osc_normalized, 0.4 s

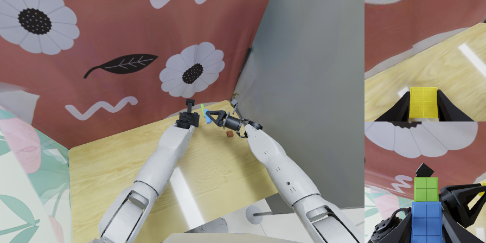R 605 -65 235, 48 87 -8, 27 -24 -93, 31. L 671 9 112, 70 -23 -68, -21 -97 10, 30. Base. Head 0 61. Camera 160 60 962, 49 0 -87, 0 -100 0

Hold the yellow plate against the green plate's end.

[-0.002, 0.002, -0.001, 0.003, 0.005, 0.009, 0.53, -0.151, 0.141, 0.166, -0.431, -0.006, 0.003, 0.55, 0.000, 0.000, 0.000, 0.000, 0.000]
